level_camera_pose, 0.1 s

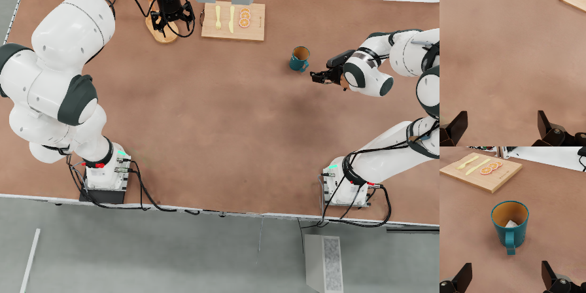R 453 1075 693, -37 68 64, 88 3 48, 88. L -158 843 698, 5 99 -12, 95 -1 30, 88. Camera 1204, 0 96 29, 100 0 0
R613769423463568564588503548088 L461711424505599488595499530088

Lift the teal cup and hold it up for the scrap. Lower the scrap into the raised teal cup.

R613769423463567564588502548088
